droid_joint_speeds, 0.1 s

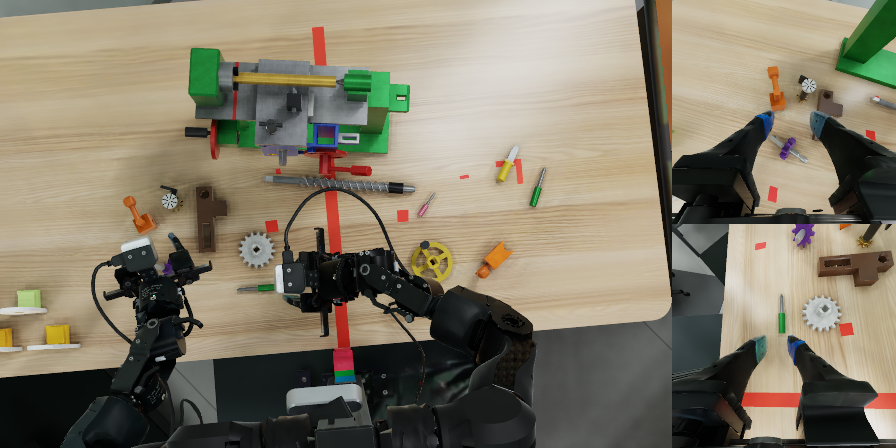R joints 27 16 -72 64 20 34 -16, 199 79 41, -4 70 -72, 100 -3 -9, 24. L joints 8 -53 36 90 -68 28 -2, 286 274 84, 75 12 -65, 19 -98 4, 46. Camera 175 0 1470, 8 -1 -100, -9 -100 0

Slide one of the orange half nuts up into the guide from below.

[-0.02, 0.00, -0.02, 0.02, -0.01, -0.04, 0.00, 0.74, -0.23, 0.20, 0.04, -0.20, 0.04, 0.28, 0.21, 0.51]
